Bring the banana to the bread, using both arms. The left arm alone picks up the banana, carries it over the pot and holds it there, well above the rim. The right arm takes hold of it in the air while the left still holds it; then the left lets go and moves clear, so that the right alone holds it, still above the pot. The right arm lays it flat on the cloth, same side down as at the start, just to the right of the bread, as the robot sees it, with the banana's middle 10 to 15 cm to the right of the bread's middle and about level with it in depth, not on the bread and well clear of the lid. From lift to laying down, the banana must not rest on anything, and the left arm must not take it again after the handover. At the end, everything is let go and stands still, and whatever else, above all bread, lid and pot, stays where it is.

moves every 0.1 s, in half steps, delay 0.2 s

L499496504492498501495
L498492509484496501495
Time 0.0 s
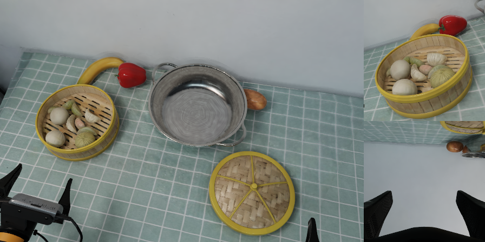C560 R577654281515522596401504515099 L429658306513527595592532478099

L500482524464494503491
L503474540449494501493
L506476564441494499491
L509482580438494495493
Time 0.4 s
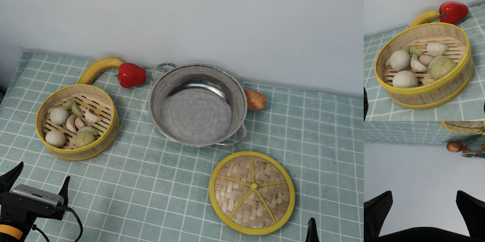C560 R577654281515522596401504515099 L428658308510540591592531476090

L511494604439498491491
L514502619441500487494
L512512642448502481491
L509518657454502480493
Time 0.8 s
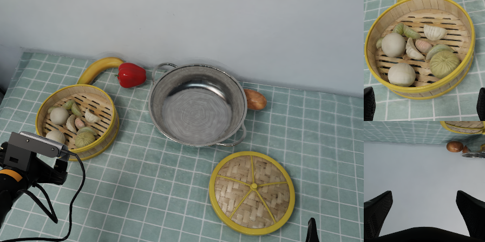C560 R577654281515522596401504515099 L429655322508570571594520471079

L501526671465504478491
L498530673473506476494
L490534675483508475491
L488536675489508476493
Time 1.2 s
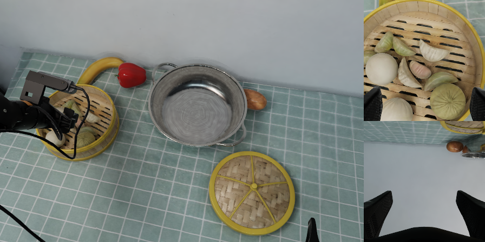C560 R577654281515522596401504515099 L429660349516585550594502467068

L479542673498508476493
L475544670503510475500
L473542648508510478500
L473538629510510480500
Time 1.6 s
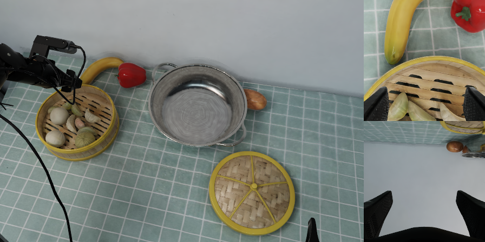C560 R577654281515522596401504515099 L425668378528585544593488465058

L482526589510508486500
L491516561508508490500
L502504530505506493500
L505496513503504495500
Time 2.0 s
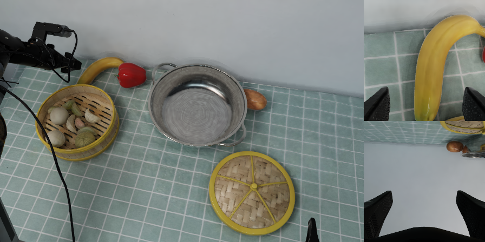C560 R577654281515522596401504515099 L419676398537580547590481461057

L507490505
L507490503
L507490503
L505490503
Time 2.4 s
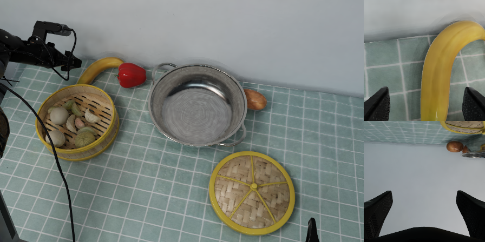C560 R577654281515522596401504515099 L419677401539579548589480460057

L505492503
L502494502
L502500502
L500502500
hold
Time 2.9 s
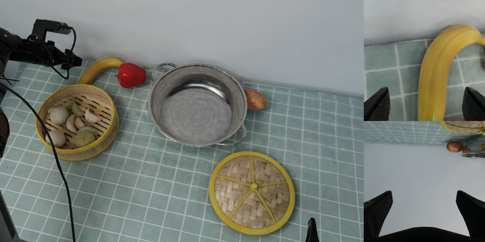C560 R577654281515522596401504515099 L420676401540578548589480459057

L504508501
L507516503498502498500
L517534505491508498500
L525550505483512495500
L532560506479516494500
L533566504475516495500
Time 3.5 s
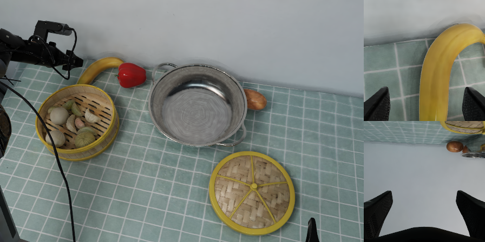C560 R577654281515522596401504515099 L420679402542578546588478458057

L533562504479512496500
L529558505486508499500
L523546504492504499500
L520538507
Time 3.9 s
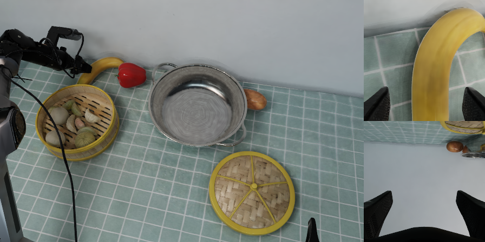C560 R577654281515522596401504515099 L425689404548581534583470453057

L513526506
L511516504
L509512504500498502489
L509510506500498502489
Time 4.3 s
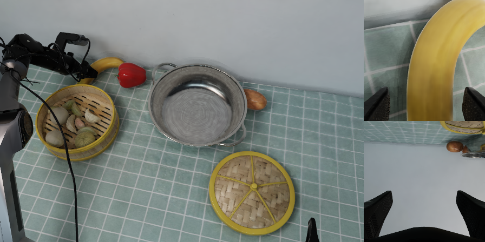C560 R577654281515522596401504515099 L427695404550581530582468452057

L507510507500498502469
L507508503498498502474
L505506503500498502485
L505504503500498502487
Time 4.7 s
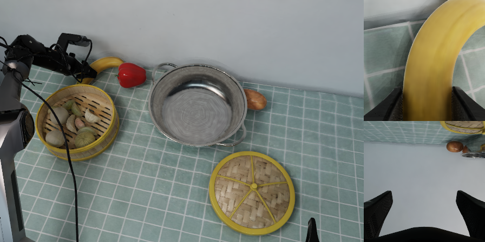C560 R577654281515522596401504515099 L428695405549581530582468452036

L505506503500498502487
L505504503500498502487
L503504504
L503504504
L503504504
L503504504
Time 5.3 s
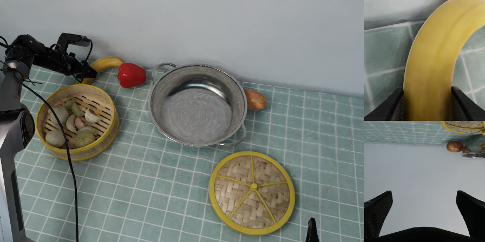C560 R577654281515522596401504515099 L428695405549582530582469452034

L502504502
L502504502
L502504502
L503504504
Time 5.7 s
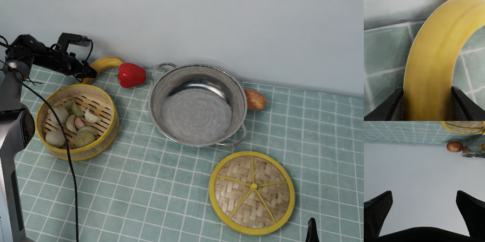C560 R577654281515522596401504515099 L428695405549582530582469452034

L503504504
L502504502
L502504502
L501504504
L501504504
R496492503495498497500 L495500505502500500490
R493484507491494496500 L487496505506500499490
R484462521479486488493 L469478506514500499490
R476444535472478483493 L451462509520500498490
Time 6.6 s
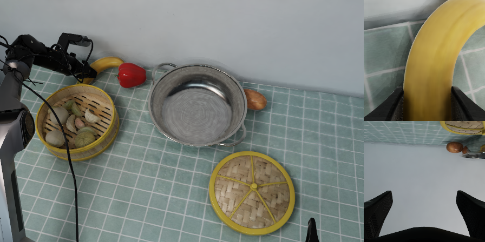C560 R577654281515523596401505514099 L428695405548582531582469452034

R466434557465468476492 L443420502526502499490
R461434572463462474495 L436382498528502499490
R456440590462456472494 L476344478533518502490
R450446601465452474500 L523328461534532506490
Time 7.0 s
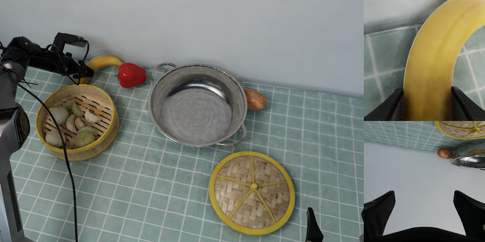C560 R573646288505538592401514500090 L424692405548580537583473451034

R442456613469448477494 L580350440530544509490
R439464621474448478500 L623376430524550510490
R434474626480446479494 L650410423520550509490
R432480627485446483500 L660430421516548507490
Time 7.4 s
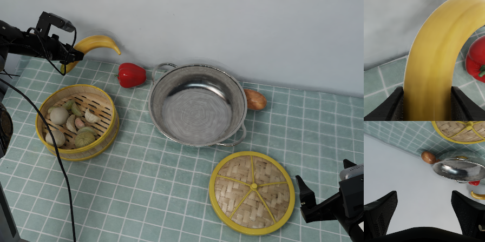C560 R564637304489556582408525470083 L428669401549575545577486438034

R430488625491446485494 L661446425516542507490
R428492625496448489500 L660452430513538506490
R423496624500448490494 L660460430513534506490
R421498624504448491500 L657466428513532506490
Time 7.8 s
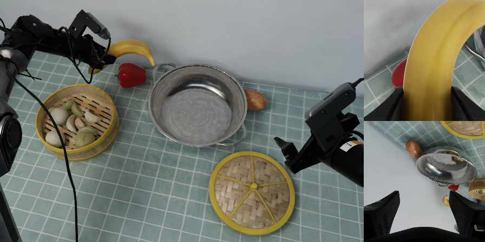C560 R554636326472566570423529442076 L456659390556574538561495421034

R420504617509450492500 L654468429513530506490
R421506610511450494500 L650470429511526504490
R429508590511456496500 L629468437509522502490
R438508573512462498500 L609468443507518503490
